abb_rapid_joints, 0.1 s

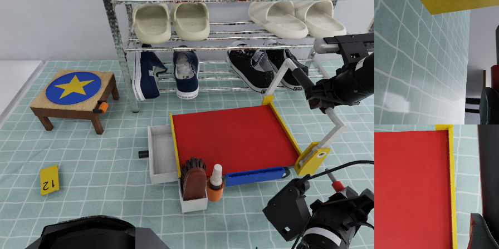R joints 7 88 -72 1 49 1, 387 -239 204, 49 7 -87, 13 -99 0, 26. L joints -84 124 -79 -66 -41 -30, 206 -238 131, 68 -67 -30, 6 -36 93, 16. Camera 6 48 538, 69 0 -72, -1 -100 -1
T_ROB_R: MoveAbsJ [7.3,88.3,-72.3,0.9,48.6,0.8], vmax, fine, tool0;
T_ROB_R: g_MoveTo 25.8;
T_ROB_L: MoveAbsJ [-84.3,124.0,-79.3,-66.2,-40.6,-30.2], vmax, fine, tool0;
T_ROB_L: g_MoveTo 15.6;

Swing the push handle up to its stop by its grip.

T_ROB_R: g_MoveTo 25.1;
T_ROB_L: MoveAbsJ [-83.0,124.5,-79.9,-63.8,-40.5,-30.9], vmax, fine, tool0;
T_ROB_L: g_MoveTo 0.0;
